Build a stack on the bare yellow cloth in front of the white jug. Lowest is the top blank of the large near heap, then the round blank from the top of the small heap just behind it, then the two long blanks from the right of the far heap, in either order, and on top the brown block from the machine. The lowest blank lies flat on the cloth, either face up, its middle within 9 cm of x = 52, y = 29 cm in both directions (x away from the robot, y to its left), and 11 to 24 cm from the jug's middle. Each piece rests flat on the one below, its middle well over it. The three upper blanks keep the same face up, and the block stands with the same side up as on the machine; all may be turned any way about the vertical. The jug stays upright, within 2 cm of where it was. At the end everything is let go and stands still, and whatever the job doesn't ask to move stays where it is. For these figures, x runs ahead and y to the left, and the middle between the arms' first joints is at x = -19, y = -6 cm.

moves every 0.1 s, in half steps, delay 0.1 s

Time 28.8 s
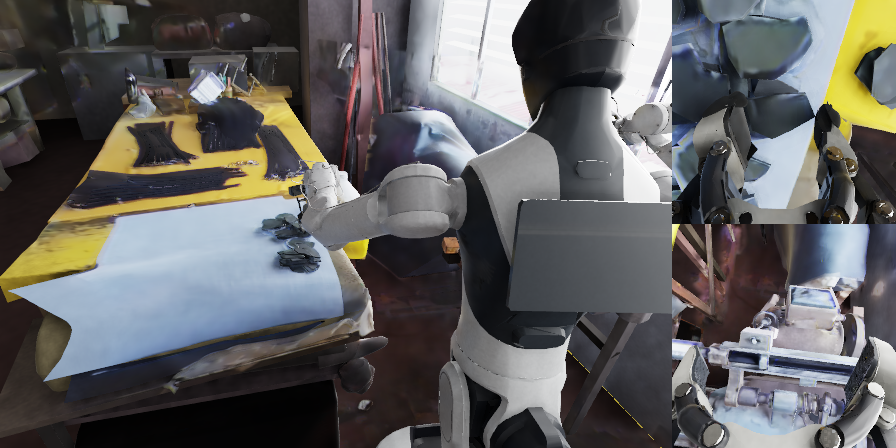C531 R683609536474558577595499532121e731613430 L478690557479590538588501548053e498629455

L503484506
L497498496
L496498499
L496500499
hold
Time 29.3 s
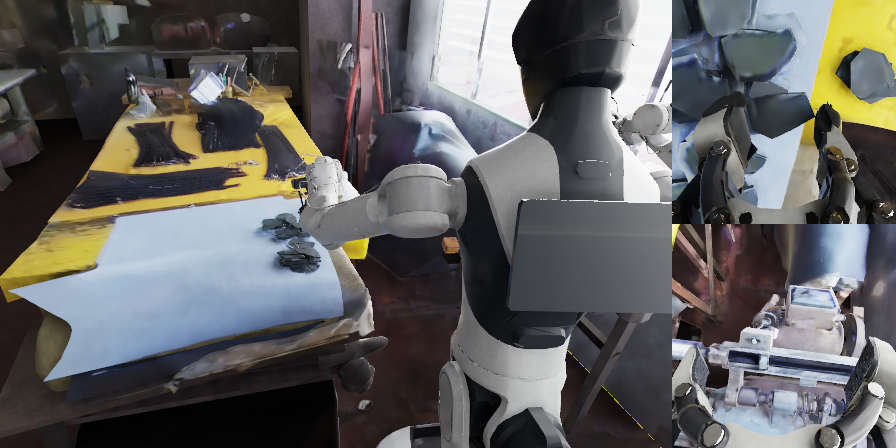C531 R683609536474558577595499532121e731613430 L479688558478590538588501547053e498628456

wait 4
L519494515502504500490
L537490533
L553492544502506500490
L556494546502508500490
L551500545502508500490
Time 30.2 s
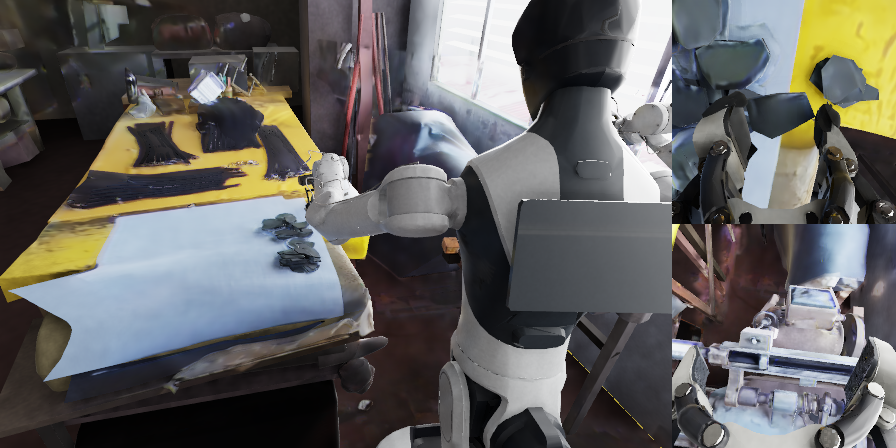C531 R683609536474558577595499532121e731613430 L487686565479589540590501544052e503626461

L551502545502506500490
L549518539500506500490
L544532536500506500490
L527540520
L516542510
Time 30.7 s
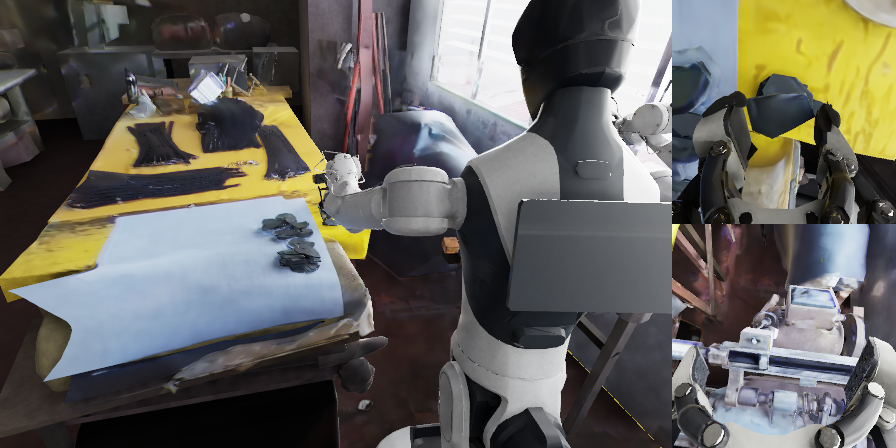C531 R683609536474558577595499532121e731613430 L497692574481589542592501539052e512624469

L507530503
L506516501
L505504503502502500521
L505500503502502500521
L504500499500500498515
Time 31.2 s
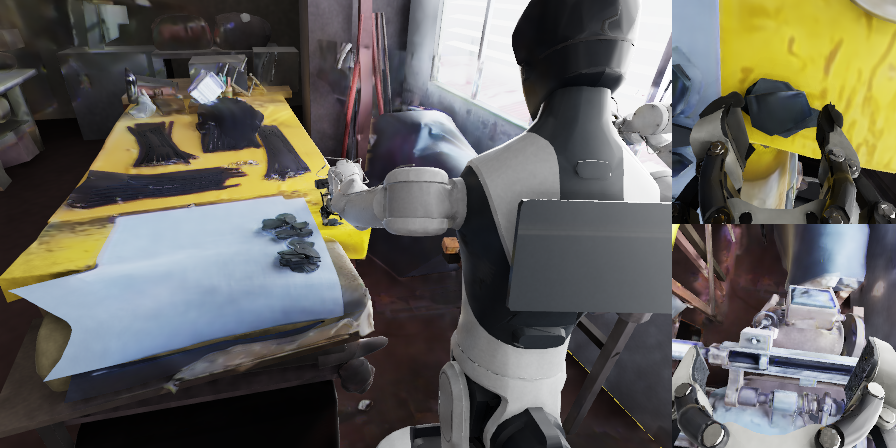C531 R683609536474558577595499532121e731613430 L498696575481588542592501539069e516624471

hold
hold
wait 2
L502488500
L500476500
L484456500507490509500
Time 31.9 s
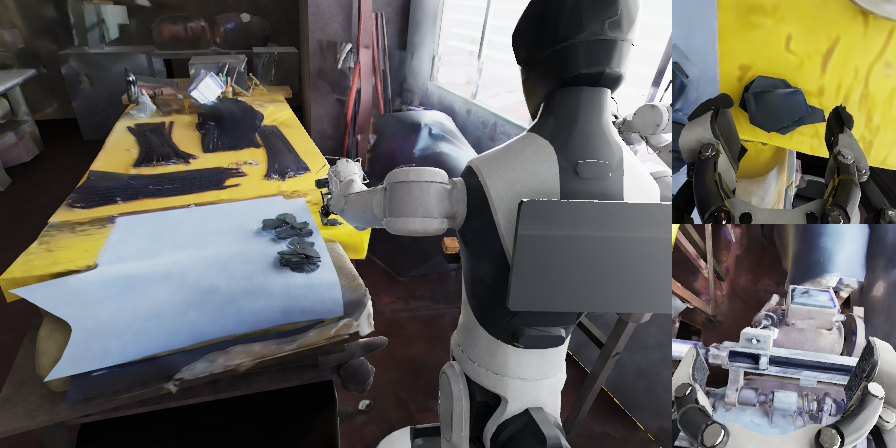C531 R683609536474558577595499532121e731613430 L498693574482589542592501539071e515624470

L469442495513482516500
L483464495508490511500
L498492498
L502504498
hold
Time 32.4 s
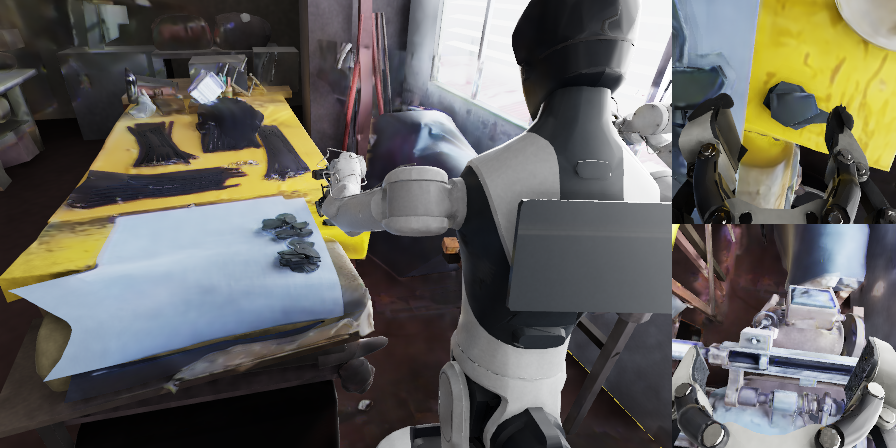C531 R683609536474558577595499532121e731613430 L494686574472585545588505547071e510626466

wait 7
L475492496505490509500
L448482490513480518500
L433488486515476520500
L431498484515476520500
L437510483513476520500
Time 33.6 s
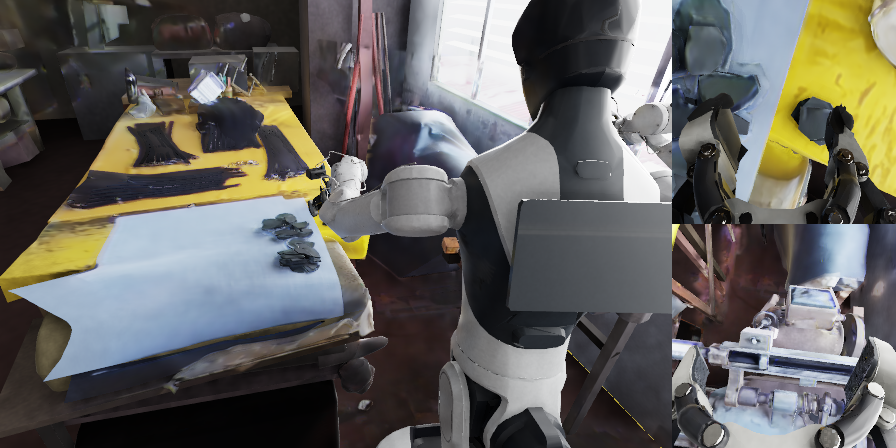C531 R683609536474558577595499532121e731613430 L483684572453575547578511561071e509629464

L445516486511478517500
L462518490508484511500
L471514492507488509500
L472512492507490509500
L476514491505490507500e522516501
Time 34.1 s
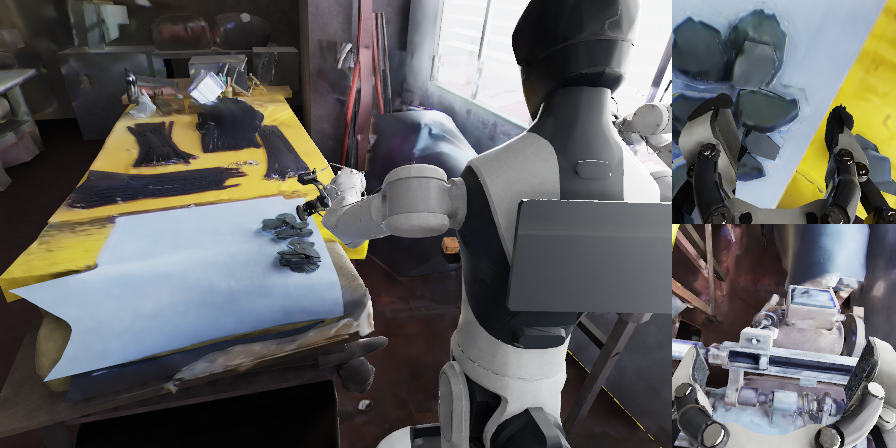C531 R683609536474558577595499532121e731613430 L472687569439565545567514573071e511632463

L481512493503492506500e523514503
L489512496502494502500
L488508498
L488506498502496502500
L486504498
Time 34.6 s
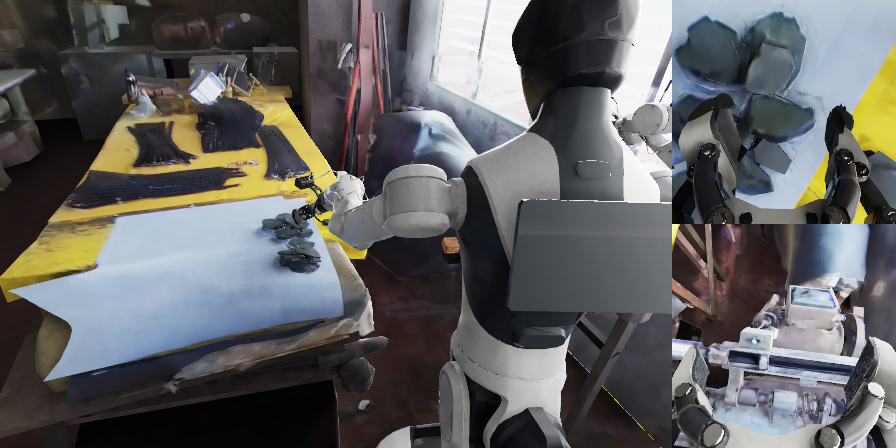C531 R683609536474558577595499532121e731613430 L468689568434561543563515576071e515634463

L488504498502496502500
L490502500
hold
Le508506499
Le508506499
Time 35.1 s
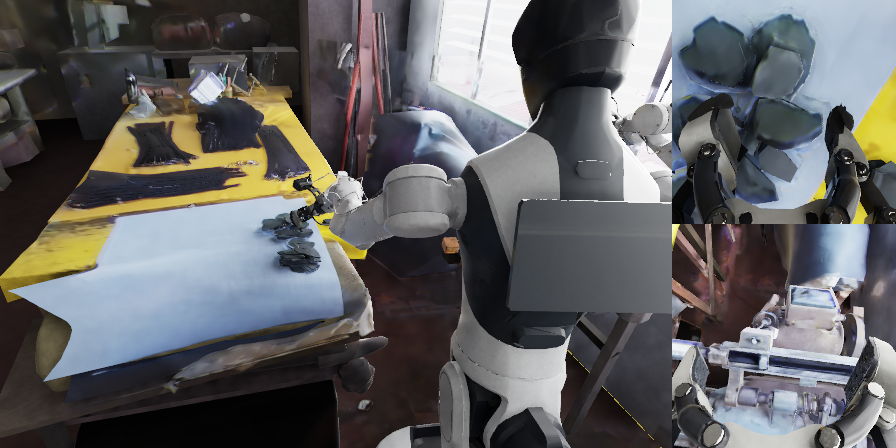C531 R683609536474558577595499532121e731613430 L466689568432560543562515577071e515634463

L504504499
hold
hold
hold
hold
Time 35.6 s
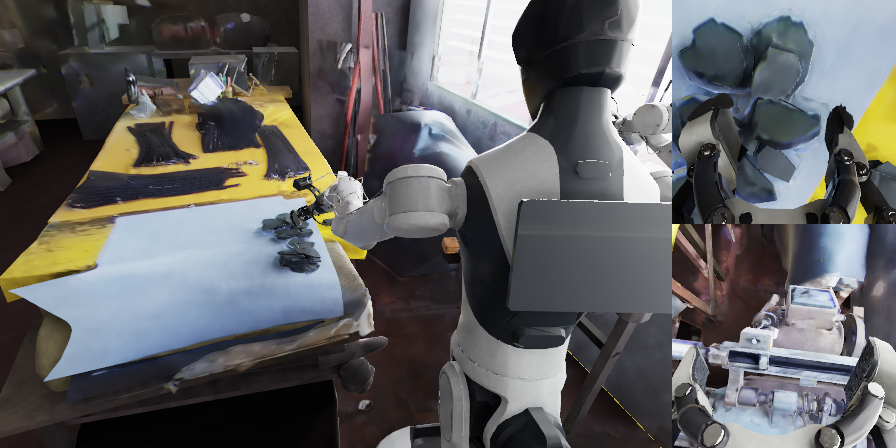C531 R683609536474558577595499532121e731613430 L467689568433560542562514577071e516634463

hold
hold
hold
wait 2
L500512500
L500526500
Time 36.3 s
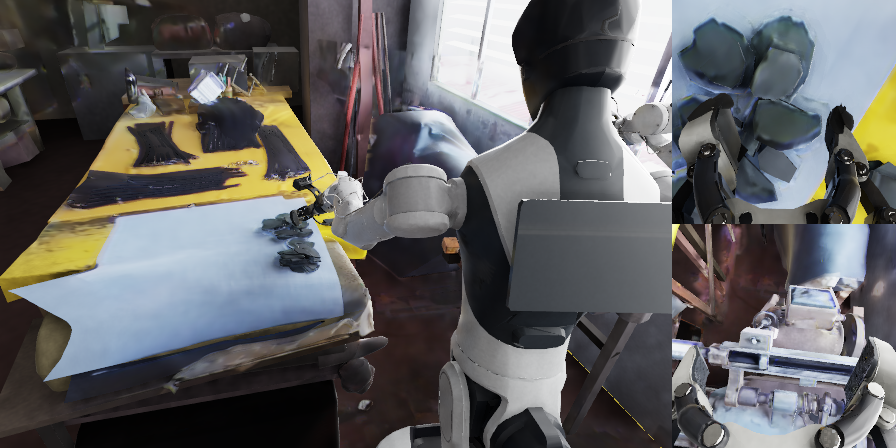C531 R683609536474558577595499532121e731613430 L467690568433560543562515577071e517634464

L500530500
L500526500
L500516500
L500510500
L498504500
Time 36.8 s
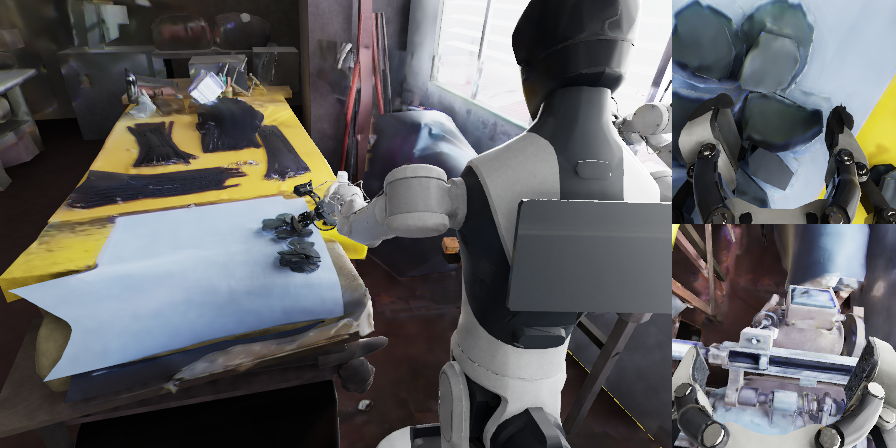C531 R683609536474558577595499532121e731613430 L467696568433560543562515577071e520634465

L498504498
L500504498500500500482
L500504498500500500482
L498504498500500500486
L497504496500500500486
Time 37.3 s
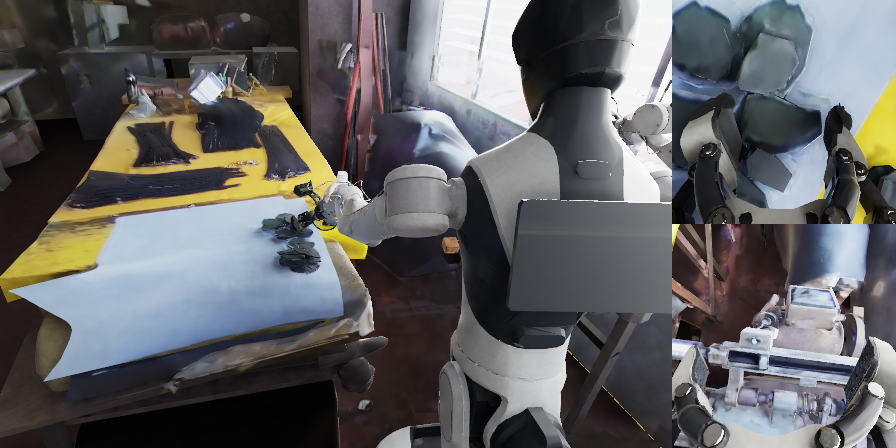C531 R683609536474558577595499532121e731613430 L467696569433560543562514577069e520634466

L499504496500500500486
L500494498
L498484498
L510458502500514500490
L522434509500528502490
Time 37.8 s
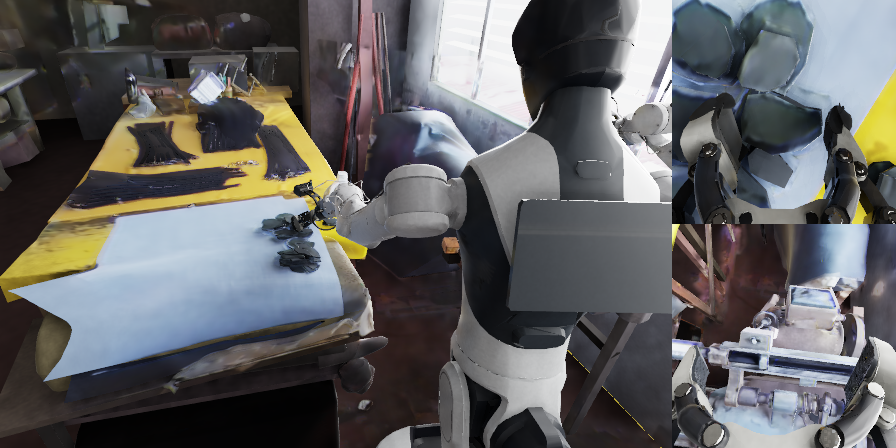C531 R683609536474558577595499532121e731613430 L469693568435562544565514575069e518635464

L513450508503520504490e476524465
L503478506503506504490e504514489
L504500501
L502498502
L500496502
